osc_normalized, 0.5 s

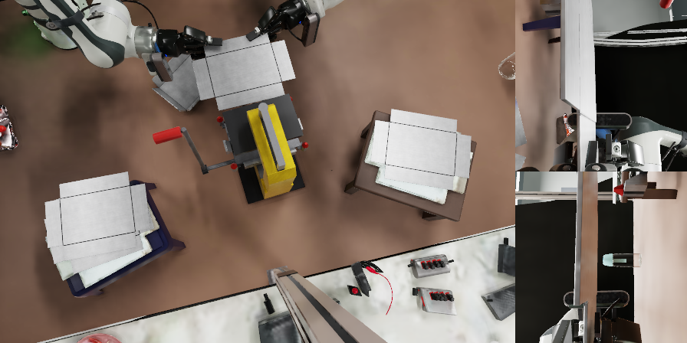R 307 -26 211, 27 96 0, 1 0 -100, 24. L 304 71 209, 35 -94 2, -4 0 100, 3. Camera 872 -43 1078, -20 5 -98, 23 97 0

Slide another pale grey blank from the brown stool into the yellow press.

[-0.001, -0.006, 0.000, 0.000, 0.000, 0.000, 1.00, 0.000, 0.000, 0.001, 0.000, 0.000, 0.000, 1.00]
